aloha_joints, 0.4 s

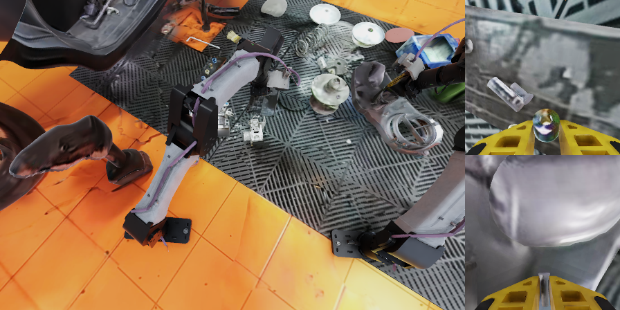R joints -24 148 131 -56 -27 -75, 542 -470 38, 42 31 -85, 78 -60 16, 7. L joints -31 156 144 -52 -2 61, 534 2 22, 39 -19 -90, -92 -2 -39, 17. Camera 75 68 565, 30 5 -95, 7 -100 -3
[-0.532, 2.727, 2.514, -0.910, -0.033, 1.066, 0.18, -0.421, 2.591, 2.292, -0.986, -0.468, -1.311, 0.07]

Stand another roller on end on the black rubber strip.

[-0.533, 2.694, 2.509, -0.915, -0.024, 1.063, 0.00, -0.422, 2.598, 2.299, -0.989, -0.468, -1.312, 0.18]
